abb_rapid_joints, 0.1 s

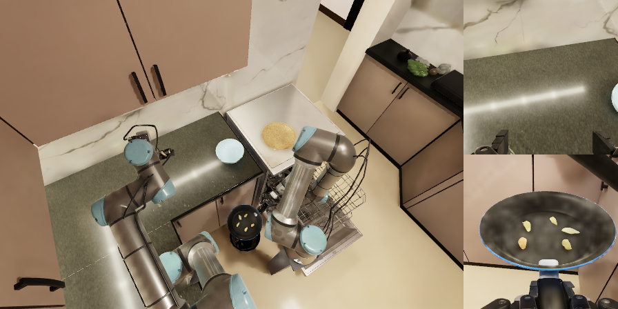R joints 48 -49 140 -135 -65 21, 270 -183 570, -33 71 -62, 90 43 2, 29. L joints -77 -55 -111 -77 82 -167, 388 287 1133, 47 5 -88, 14 -99 2, 88. Camera -149 75 1960, 52 -10 -85, -18 -98 0
T_ROB_R: MoveAbsJ [47.9,-48.8,140.0,-134.6,-64.9,21.1], vmax, fine, tool0;
T_ROB_R: g_MoveTo 28.7;
T_ROB_L: MoveAbsJ [-77.0,-55.2,-110.9,-76.6,82.4,-167.0], vmax, fine, tool0;
T_ROB_L: g_MoveTo 87.6;

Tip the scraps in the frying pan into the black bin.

T_ROB_R: MoveAbsJ [47.7,-45.4,139.8,-139.2,-65.7,22.5], vmax, fine, tool0;
T_ROB_R: g_MoveTo 0.0;
